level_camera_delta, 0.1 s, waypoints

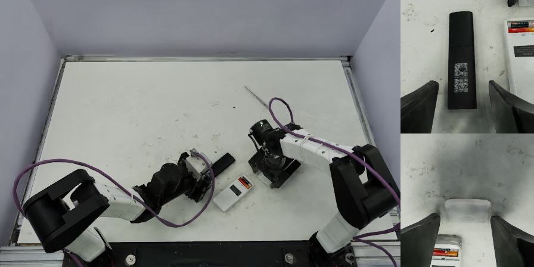R 206 931 401, 17 97 15, 69 0 -72, 62. L 6 902 388, 70 40 59, 64 1 -77, 65. Camera 947, 0 86 51, 100 0 0

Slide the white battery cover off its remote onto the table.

R501500499500500500499 L500500500500499500499
